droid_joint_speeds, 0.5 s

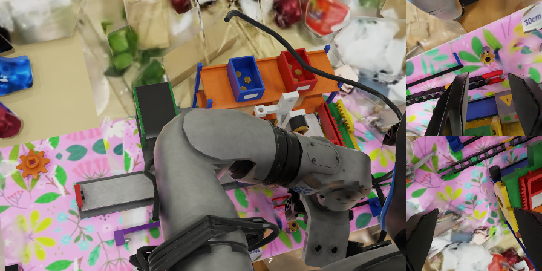R joints -111 -102 131 -21 -26 -32 29, 193 -228 139, 14 14 -98, 40 90 19, 70. L joints -92 11 -102 -4 17 -6 -64, 151 -63 72, 1 0 -100, 39 92 0, 36. Camera 20 194 715, 40 -21 -89, -28 -95 10

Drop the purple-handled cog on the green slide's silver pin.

[0.00, -0.08, 0.02, -0.04, 0.20, 0.15, 0.15, 0.14, 0.00, 0.00, 0.00, 0.00, 0.00, 0.00, 0.00, 0.54]
